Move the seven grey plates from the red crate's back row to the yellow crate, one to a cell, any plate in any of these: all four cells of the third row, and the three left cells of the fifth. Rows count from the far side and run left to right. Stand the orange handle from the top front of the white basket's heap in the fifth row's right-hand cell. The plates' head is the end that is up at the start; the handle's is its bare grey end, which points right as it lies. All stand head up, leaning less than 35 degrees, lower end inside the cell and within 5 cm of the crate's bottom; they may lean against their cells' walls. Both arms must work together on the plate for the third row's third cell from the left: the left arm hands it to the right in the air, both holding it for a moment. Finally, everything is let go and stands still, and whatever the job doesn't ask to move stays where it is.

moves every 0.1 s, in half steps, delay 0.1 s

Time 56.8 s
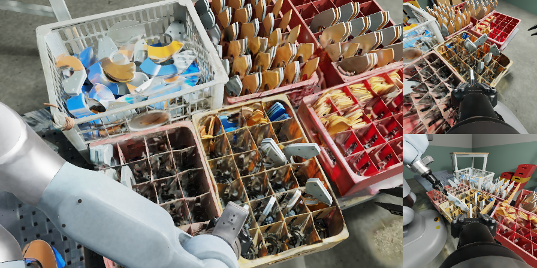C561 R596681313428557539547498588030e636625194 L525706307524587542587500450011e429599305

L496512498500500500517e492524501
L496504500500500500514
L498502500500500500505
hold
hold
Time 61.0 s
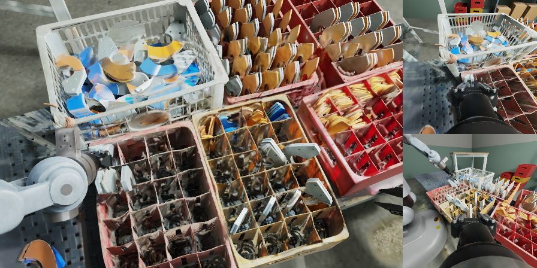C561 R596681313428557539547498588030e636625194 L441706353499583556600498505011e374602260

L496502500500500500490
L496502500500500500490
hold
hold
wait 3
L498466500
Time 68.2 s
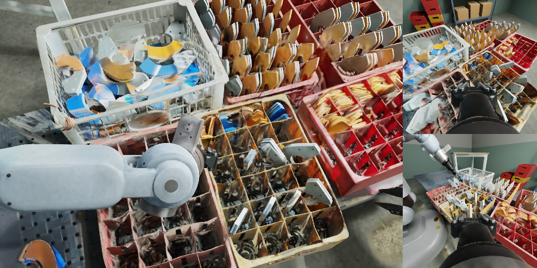C561 R596681313428557539547498588030e636625194 L495687347516583554596500471018e396601286

L372494491500478500500
L372492491500478500500
L372492491500478500500
L372500493500480500500
L372508493500480500500
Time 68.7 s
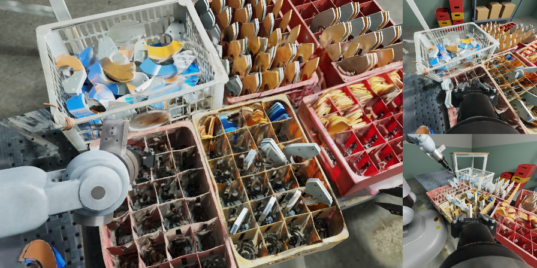C561 R596681313428557539547498588030e636625194 L464686346506583556599500488018e378602266

L376522493500480500500
L384532494500484500500
L412534493498488500500
L434528496498490500500
L468514499
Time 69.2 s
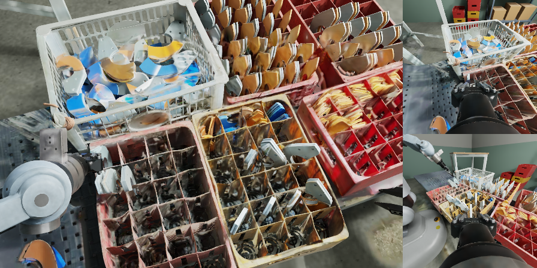C561 R596681313428557539547498588030e636625194 L438692345499583556600500501018e368606247

L488506499
hold
hold
L501518506
L501534510500498498500
L499544516
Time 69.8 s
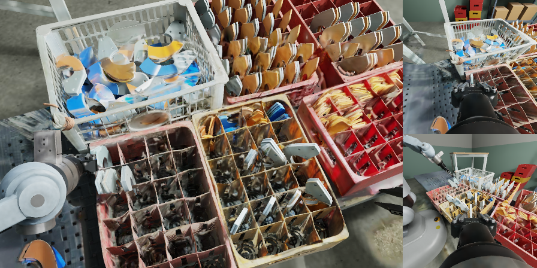C561 R596681313428557539547498588030e636625194 L436696346499583556600499503018e368607246

L498542524
L498536524
L498528518
L497516510
L499508506
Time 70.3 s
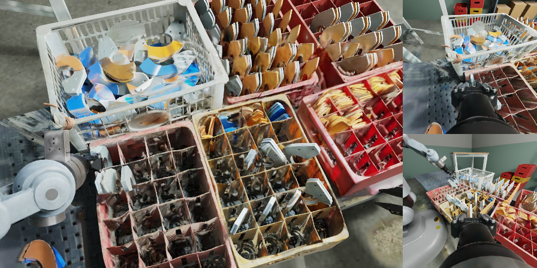C561 R596681313428557539547498588030e636625194 L436704351499583556600499503018e370608252

L500502502500500500482
L500500500500500500482
L500500500500500500490
L500500500500500500490
L500500500500500500490
hold
L500464500
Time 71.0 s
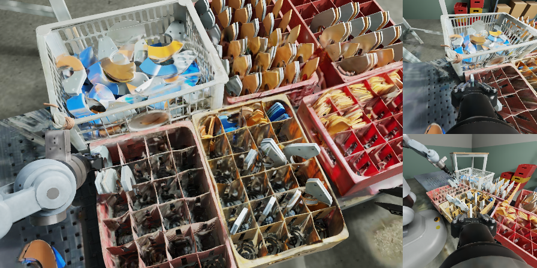C561 R596681313428557539547498588030e636625194 L436704351499583555600499503011e370607251

L500430500
L497390506
L497368508
L499356510
L501356510
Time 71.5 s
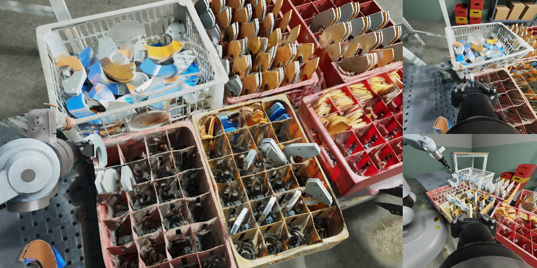C561 R596681313428557539547498588030e636625194 L436680350499584554600499503011e370602250

L553398515
L598438522
L627478513502508500490e557440603
L628492509502510500490e564444596
L627504495500520502490
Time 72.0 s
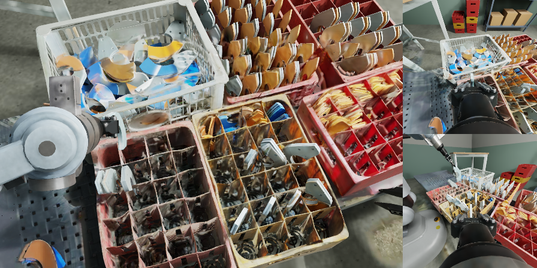C561 R596681313428557539547498588030e636625194 L463666353502583555600499498011e380591266

L627508489502528502490
L628510481502532500490
L631512475500536500490
L629512473500538500490
L628512477500536500490
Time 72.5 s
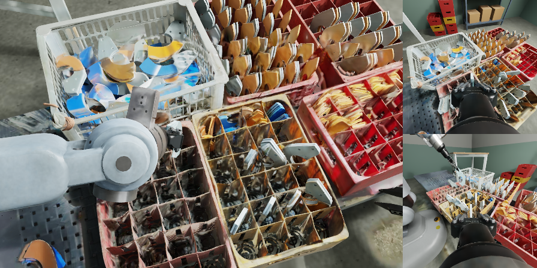C561 R596681313428557539547498588030e636625194 L498670347518583553594500467011e395587282

L614510480500532500490
L604508481500528500490
L569504488500518500490
L543500494500512500490
L518498502
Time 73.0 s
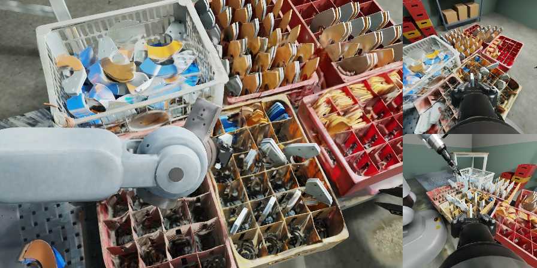C561 R596681313428557539547498588030e636625194 L516672343527583548587500450011e406586291

L508496501
L504496500
L504496500
L504496500
L504496500
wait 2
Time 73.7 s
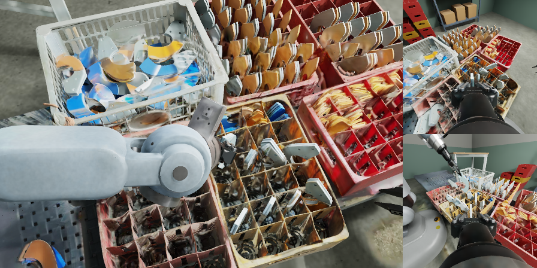C561 R596681313428557539547498588030e636625194 L517671343528583548587500450011e407587292

hold
L500518500
L502536500
L500554496
L498558496
L498560496
L498560496
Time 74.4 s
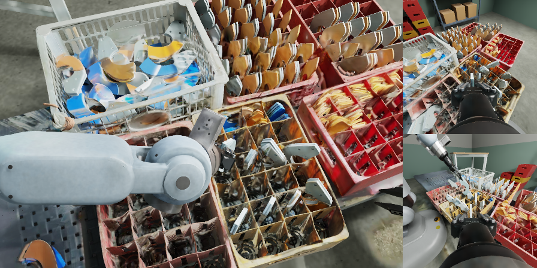C561 R596681313428557539547498588030e636625194 L518682343528583549586500450011e408593294

L498566496
L498572498
L498578496
L496578496
L496564496
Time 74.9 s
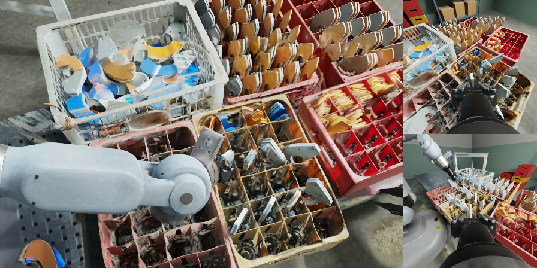C561 R596681313428557539547498588030e636625194 L518699343528583549586500450011e410601297

L496548496
L498524500500498500516
L498512498500498500516
L500504500500500500513
L498504498
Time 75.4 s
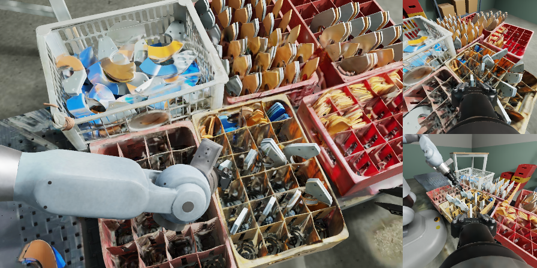C561 R596681313428557539547498588030e636625194 L518705343528583548587500450025e411605298

L498504498
L498504498
L498504500
hold
L500468500
